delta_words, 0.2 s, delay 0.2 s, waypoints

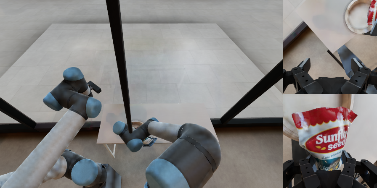R 20 934 330, 50 86 10, 61 -43 67, 55. L -297 669 416, 1 100 0, 77 -1 -63, 85. Camera 1044, 1 78 62, 100 -1 0

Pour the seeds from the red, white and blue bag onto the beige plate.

R left 13 up 1 near 19 tipnear 1 ccw 1 close 40 L right 0
